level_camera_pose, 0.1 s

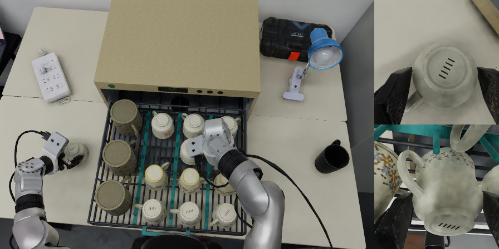R 111 824 269, 25 97 0, -8 2 100, 66. L -353 911 304, 37 71 60, 84 1 -54, 64. Camera 958, 0 92 40, 100 0 0
R528706317525597500492502600066 L412728326537571560584501446064

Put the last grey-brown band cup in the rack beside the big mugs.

R528707317525597500492502600078 L412729326537571560584501446076
